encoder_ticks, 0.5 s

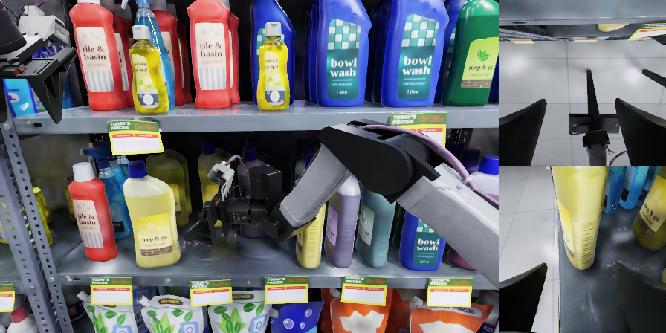R joints 41 149 92 51 -41 -3, 401 166 -263, 14 99 -8, 99 -14 -1, 86. L joints 12 85 111 -88 5 11, 270 378 24, 48 2 -88, 0 -100 -2, 87. Camera -143 5 76, 94 5 -33, 4 -100 -2
2515,3743,3092,2634,1583,2012,86,2183,3013,3316,1045,2101,2171,87

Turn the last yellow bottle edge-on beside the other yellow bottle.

2549,3846,3320,2510,1563,2017,87,2183,3013,3316,1045,2101,2171,87
